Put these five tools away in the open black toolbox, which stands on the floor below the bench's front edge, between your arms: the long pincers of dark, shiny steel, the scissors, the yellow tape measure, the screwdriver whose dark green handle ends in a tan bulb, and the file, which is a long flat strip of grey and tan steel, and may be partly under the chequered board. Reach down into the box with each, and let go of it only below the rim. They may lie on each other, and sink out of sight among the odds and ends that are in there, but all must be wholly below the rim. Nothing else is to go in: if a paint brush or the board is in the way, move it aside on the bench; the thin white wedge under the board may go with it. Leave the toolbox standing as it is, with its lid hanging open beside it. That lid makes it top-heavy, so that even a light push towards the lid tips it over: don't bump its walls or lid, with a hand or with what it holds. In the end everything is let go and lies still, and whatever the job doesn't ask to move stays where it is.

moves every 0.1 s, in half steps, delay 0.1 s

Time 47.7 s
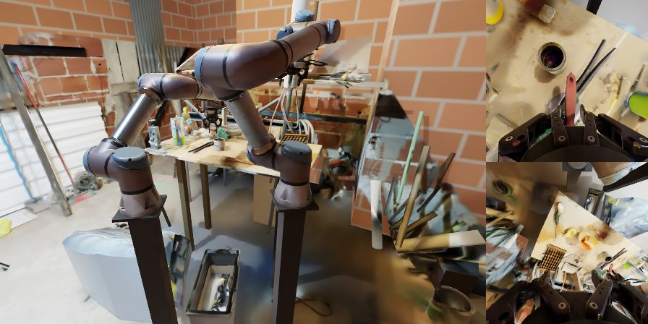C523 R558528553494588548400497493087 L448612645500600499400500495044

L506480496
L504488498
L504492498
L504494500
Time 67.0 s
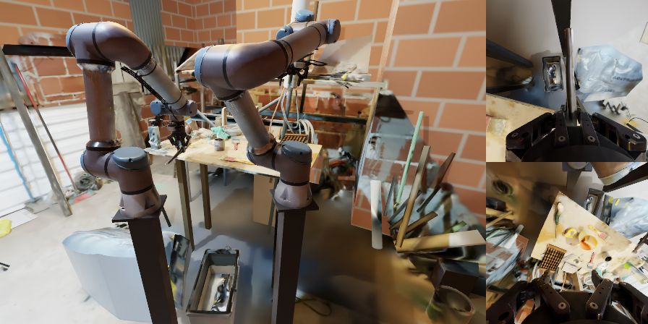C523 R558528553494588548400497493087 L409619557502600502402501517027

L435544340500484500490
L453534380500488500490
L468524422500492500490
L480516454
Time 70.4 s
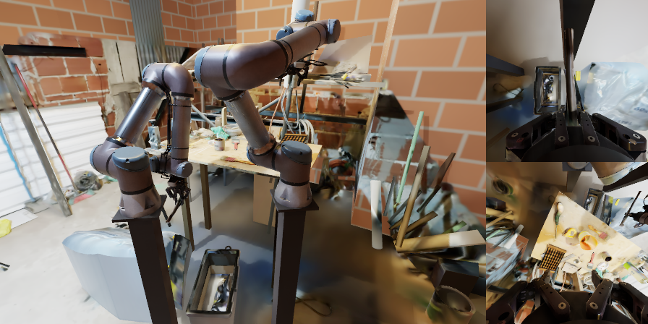C523 R558528553494588548400497493087 L411681524497600494400497509027

L520522518
L544550538
L574586558
L604626574502500500490
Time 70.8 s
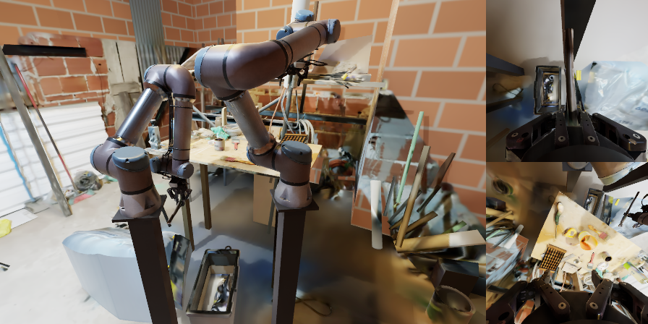C523 R558528553494588548400497493087 L414685526497600494400497510027

L630666583
L650706581504500498490
L620670561
L628698551
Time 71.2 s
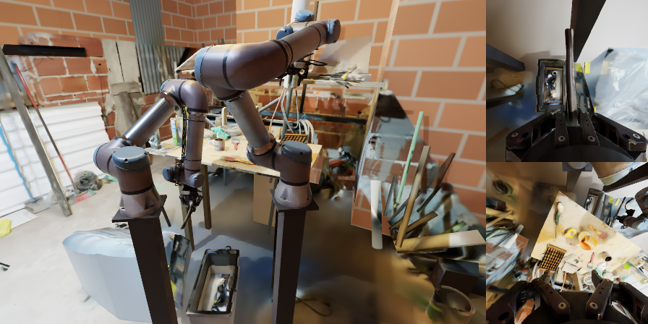C523 R558528553494588548400497493087 L430705536497600495401497510027

L630726535504500498490
L604684522
L610718509504500498490
L606742488
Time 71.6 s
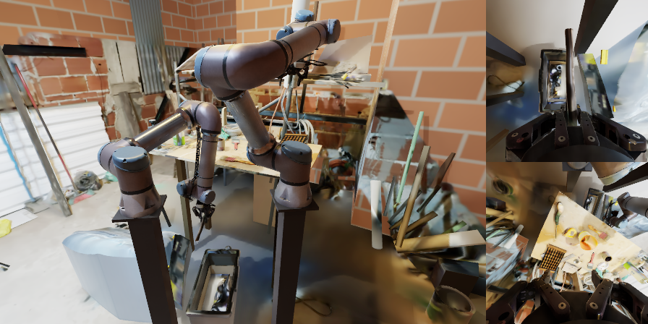C523 R558528553494588548400497493087 L445732540497600496400498510027

L582698486
L578722468504500498490
L566736450
L556754434504500496490
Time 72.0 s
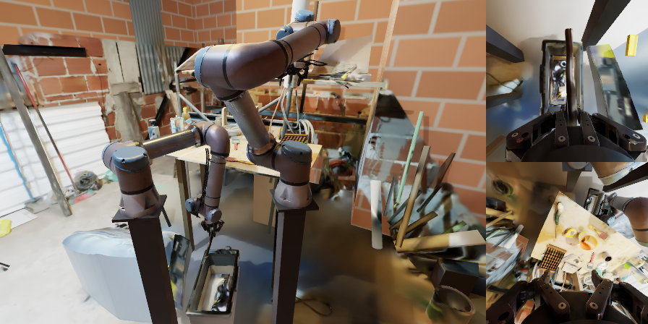C523 R558528553494588548400497493087 L454755537498600497400498510027

L540702444
L526696436
L512682432504500498490
L504670430
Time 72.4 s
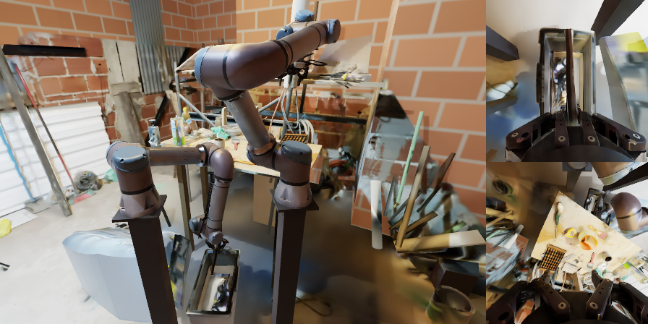C523 R558528553494588548400497493087 L458781530499600499400499510027

L496650434
L494614448
L496574466
L498542482
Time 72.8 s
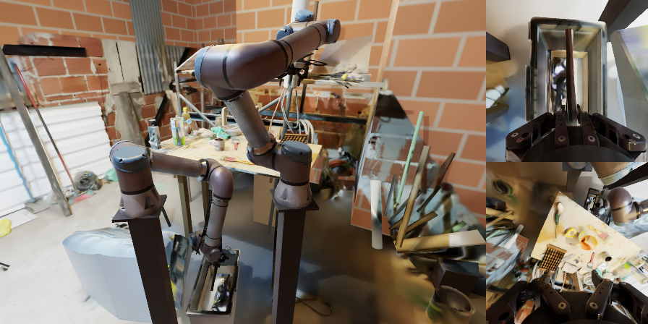C523 R558528553494588548400497493087 L458799521499600500400499510027

L500520492
L502508498
L504504500
L504500502
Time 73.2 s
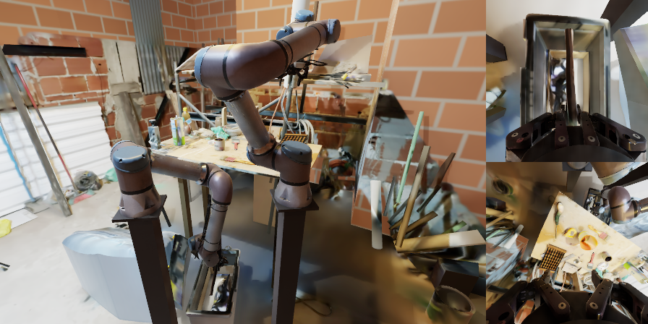C523 R558528553494588548400497493087 L458801521499600500400499510027

L504500502
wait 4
L500512500
L500524500
L500534500
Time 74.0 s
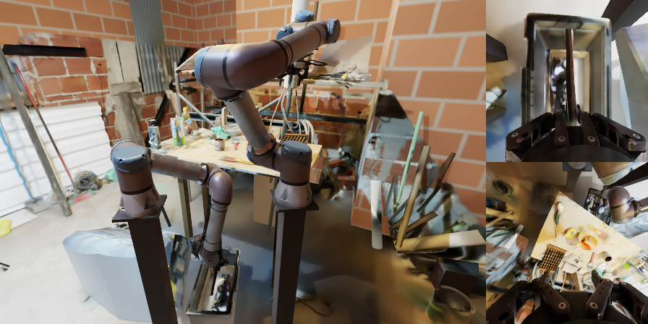C523 R558528553494588548400497493087 L458801521499600500400499510027

L496544498
L498548500
L498550500
L498550500
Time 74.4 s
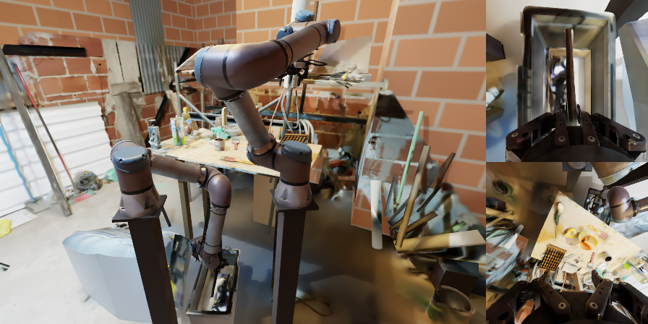C523 R558528553494588548400497493087 L458807521499600500400499510027

L498546500
L496546498
L496546498
L496548498
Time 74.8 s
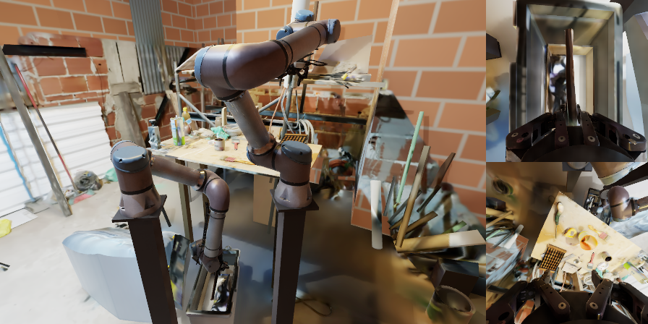C523 R558528553494588548400497493087 L458813521499600500400499510027

L496550498
L498550500
L498550500
L498550500
